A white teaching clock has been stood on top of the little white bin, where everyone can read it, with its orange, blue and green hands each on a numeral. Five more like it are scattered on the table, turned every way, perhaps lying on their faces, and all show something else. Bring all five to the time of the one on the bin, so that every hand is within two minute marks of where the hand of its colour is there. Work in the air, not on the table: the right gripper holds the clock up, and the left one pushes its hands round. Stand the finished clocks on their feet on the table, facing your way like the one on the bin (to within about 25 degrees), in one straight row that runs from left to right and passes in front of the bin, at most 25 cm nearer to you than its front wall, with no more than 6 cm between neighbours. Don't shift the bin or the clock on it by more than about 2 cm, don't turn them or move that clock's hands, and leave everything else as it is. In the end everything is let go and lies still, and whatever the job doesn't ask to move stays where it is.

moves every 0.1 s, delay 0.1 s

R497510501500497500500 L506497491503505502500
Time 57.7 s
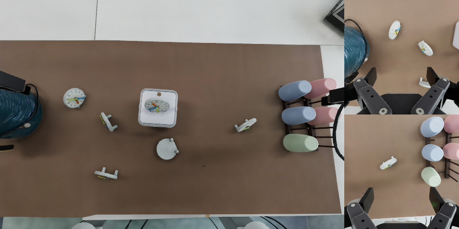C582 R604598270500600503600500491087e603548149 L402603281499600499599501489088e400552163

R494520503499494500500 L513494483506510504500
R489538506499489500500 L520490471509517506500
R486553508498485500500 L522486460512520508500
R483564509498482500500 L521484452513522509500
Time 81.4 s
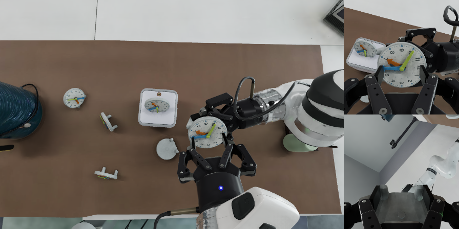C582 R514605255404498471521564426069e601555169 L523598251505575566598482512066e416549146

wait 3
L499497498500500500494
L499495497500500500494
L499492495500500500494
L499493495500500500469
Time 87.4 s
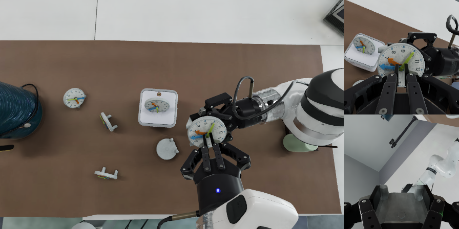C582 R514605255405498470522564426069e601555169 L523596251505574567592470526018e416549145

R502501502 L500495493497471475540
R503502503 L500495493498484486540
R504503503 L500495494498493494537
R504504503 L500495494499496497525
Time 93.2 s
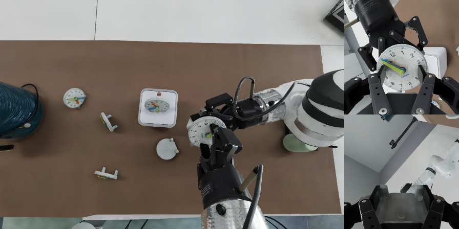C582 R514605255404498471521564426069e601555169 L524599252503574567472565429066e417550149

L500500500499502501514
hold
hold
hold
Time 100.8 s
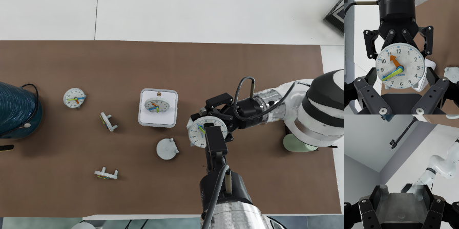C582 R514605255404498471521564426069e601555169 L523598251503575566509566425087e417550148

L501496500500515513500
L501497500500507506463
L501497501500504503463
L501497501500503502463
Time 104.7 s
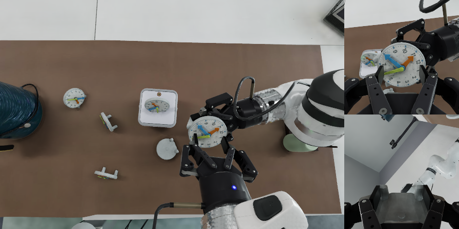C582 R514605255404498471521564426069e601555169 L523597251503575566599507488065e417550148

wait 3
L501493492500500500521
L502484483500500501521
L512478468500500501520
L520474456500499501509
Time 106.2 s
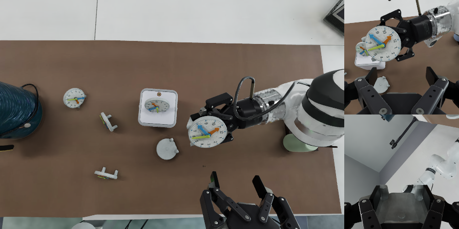C582 R514605255404498471521564426069e601555169 L533589233504576565599506488086e419550146

L502498503
L502499501
hold
hold
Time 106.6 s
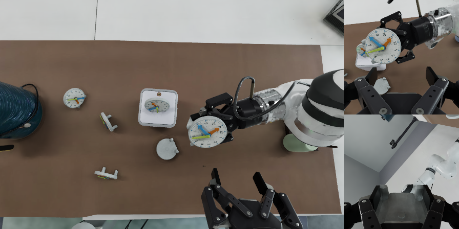C582 R514605255404498471521564426069e601555169 L534589234503576565599507488086e420550148

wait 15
R510507494502498497490
R520514489503495493490
R537525479506490487490
R549531472508487483490
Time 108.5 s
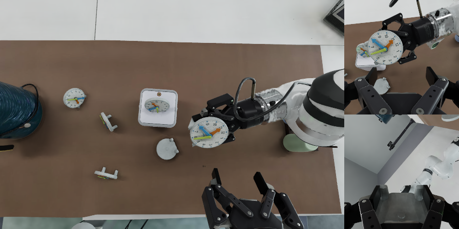C582 R517608254405502469525564427069e601555169 L534589234502576565599507488086e420551148

R557533467510485481490
R561533465510484481490
R562532463511484481490
R562531462511484481490
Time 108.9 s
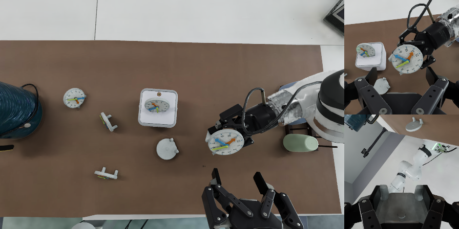C582 R532620246413524456548561437069e603555168 L534589234502576565599507488086e420551148

R561531461511484480490
R561531460510483480490
R561531459510483480490
R561532457510483481490
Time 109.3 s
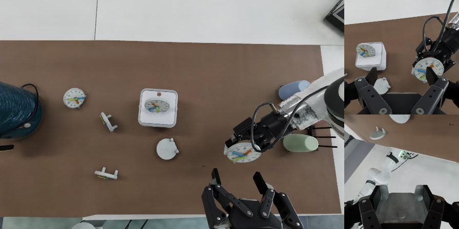C582 R550632238429547447571553452069e604554166 L534589234502576565599507488086e420551148

R560535457510484481490
R559539457510484481490
R556545459511484480490
R553550460511484480490
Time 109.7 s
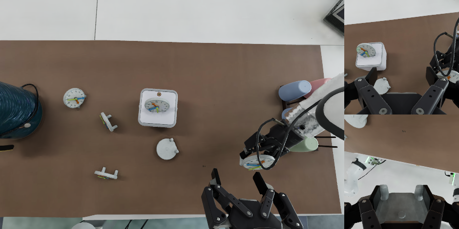C582 R568643229451564441587538469069e603552161 L534589234502575566599507489086e420550148

R544557463512483480490
R536562466511483480490
R523567473511482480490
R515569478511482480490
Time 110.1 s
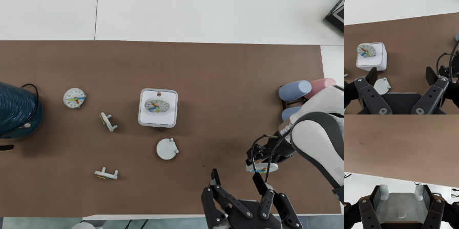C582 R580661223475578442597521486069e602551158 L533589234502575566599507489086e420550148

R509563483509484482490
R506558487507487484490
R506547490504492490490
R506540493502496494490
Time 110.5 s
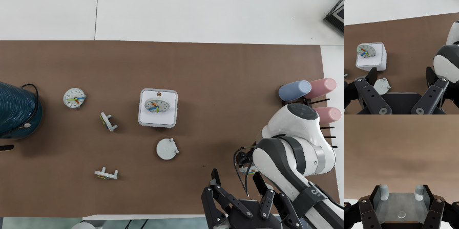C582 R582678220496585447600506501069e600551158 L533589234502575566599507489086e420550148

R508530495500498497490
R508524496
R508518496
R507514496
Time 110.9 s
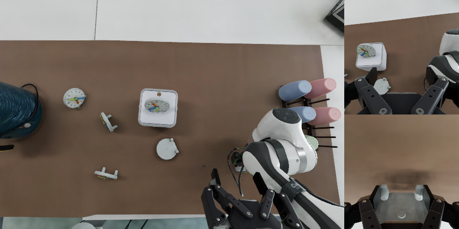C582 R581688219500585448600502504069e599553163 L534589234502575566599507489086e420550148

R508509496
R508506496
R508504496
R508504496
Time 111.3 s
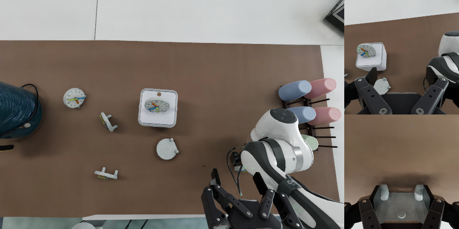C582 R581690219500585448600503504069e599554165 L534589234502575566599507489086e420550148

R508503496
R506503496
R504502496
R502501497
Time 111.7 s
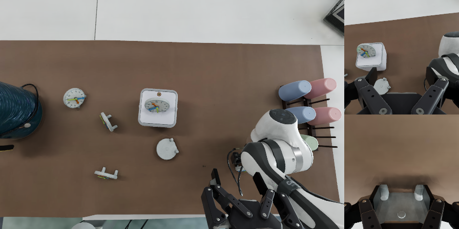C582 R583691219502585448600501505069e599554165 L534589234502575566599507489086e420550148

R501500498
hold
hold
R500499499500500500519 L488499498
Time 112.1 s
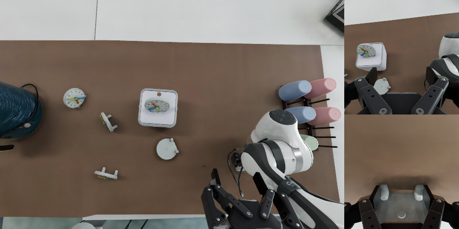C582 R583691218502585448600501505069e599554165 L534589234502575566599507489086e420550147

R500499499500500500519 L476498496
R499494505500500500519 L454496493
R499489512501500500513 L434492490502501501500
R492481522503502499500 L420489487503500502500
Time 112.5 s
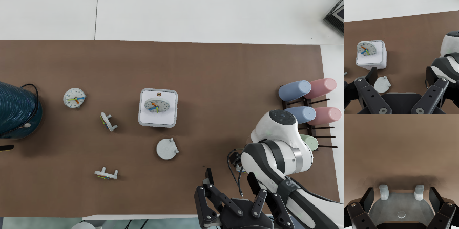C582 R583692218502585448600501505087e599554165 L529589234504577564599505487086e417549141

R486474531504503497500 L412488484504500502500
R475473530509507494500 L412490480504500501500
R466474524512510492500 L416493478
R459479516516512490500 L420496477
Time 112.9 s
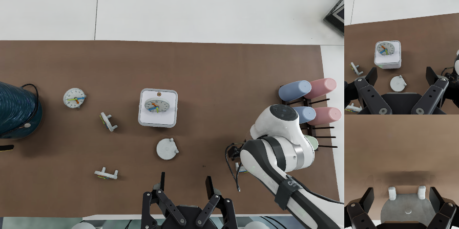C582 R579688226502588453600497499087e598553164 L505585233503575566599506489086e407549119

R456482511518512489500 L423498477
R456485506519513488500 L426498478500503500500
R457487503519513489500 L428499478500504500500
R458489502519513489500 L430498478499504500500
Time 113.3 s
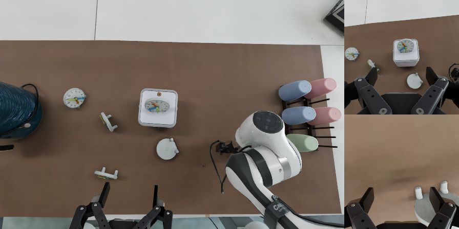C582 R566684231508595469598486484087e595552159 L480583230502574567599506490086e395554102

R459489502519513489500 L431498478499504500500
R459490502519514489500 L436499478499504500500
R459490502519514490500 L441500478499504500500
R458490502519514490500 L453501479499504500500
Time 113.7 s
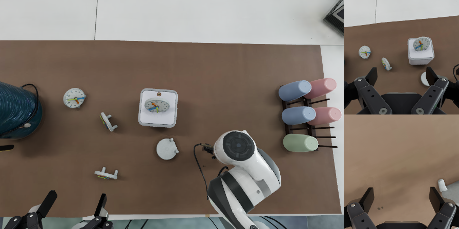C582 R555682232516597484593480469087e593551155 L460581227502574568599506490086e385561091

R458490503519514490500 L463501481498504500500
R457491505518514490500 L480502485498504501500
R455491508518514490500 L494503488498504501500
R453493510517515490500 L503503491498504501500
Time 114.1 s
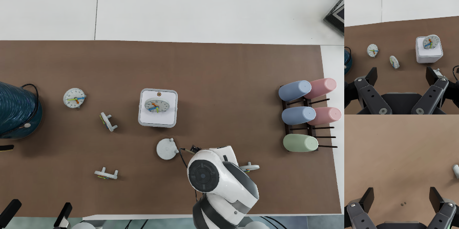C582 R541680232528596504584478450087e589551154 L444580224503573568599505490086e378568084

R452496510516515489500 L506503492498504501500
R450498511516516489500 L506502493498504501500
R450499512516516488500 L506501493498504501500
R449500512516516488500 L505501494498503501500
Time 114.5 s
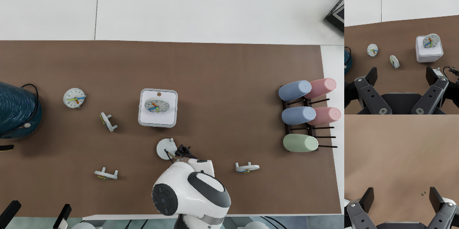C582 R529677233539590519573482434087e583553157 L444581223504573568599505489086e377569083

R449500512516516488500 L503500495
R449500512516516488500 L501499497
R449500512517516488500 L499498499
R450501513517517487500 L499497500
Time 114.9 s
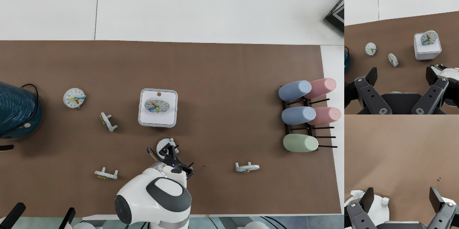C582 R516675234551581528561488422087e572560165 L446582222505574567599506486086e376569084

R450501512518517487500 L499497501
R454502512516516488500 L500497501
R457503510515514488500 L500498501
R470503509510510491500
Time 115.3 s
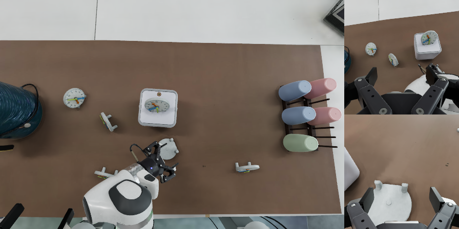C582 R503674236564570533548497412087e558572171 L445581222505574567599506486086e376569084

R482503507506507494500
R491501506503505496500
R497498505502503497500
R499496503502502497500
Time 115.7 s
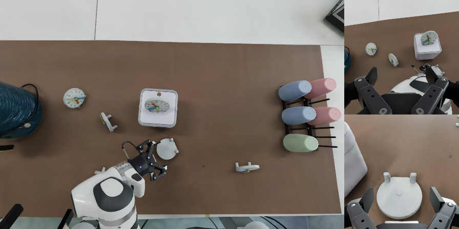C582 R497676237568565533543500410087e550581172 L445581222505574567599506486086e376569084

R499497501501502497500
R498499500501501497500
R497502499
R498503499
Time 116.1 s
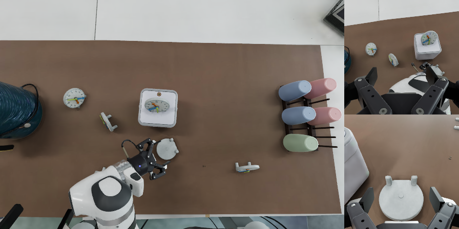C582 R497674238570564533542501409087e549582172 L445581222505574567599506486086e376569084

R499502500
hold
hold
R501498500
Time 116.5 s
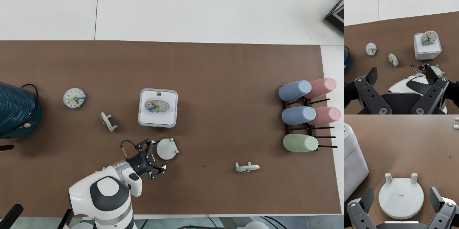C582 R497675238571563533541501409087e547583172 L445581222505574567599506486086e376569084

hold
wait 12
R508506503
R515512506
R521521509
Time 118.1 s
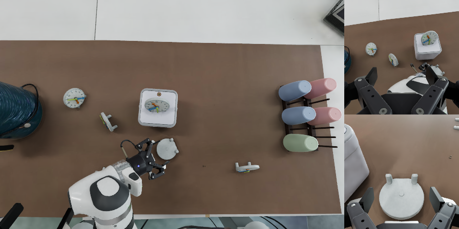C582 R497675238571563532541500409087e548583172 L445581222505574567599506487086e376569084

R524526512
R522526512
R519522511
R515517509503500501500
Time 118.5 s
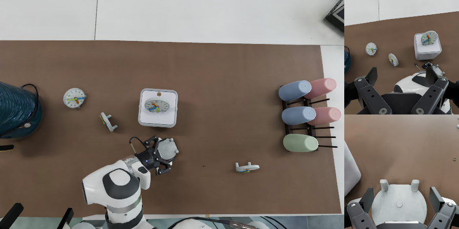C582 R504682240571563530541497409087e550583175 L445581222505574567599506487086e376569084

R511513508504500501500
R506508507504500502500
R503505506504500502500
R501502505504500502500
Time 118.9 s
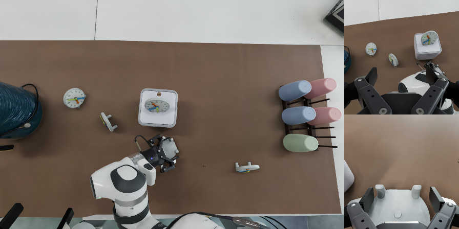C582 R507686241572563529541496409087e551583176 L445581222505574567599506487086e376569084

R500501505504500502500
R500501505504500502500
R499502505504500502500
R500502504504500501500
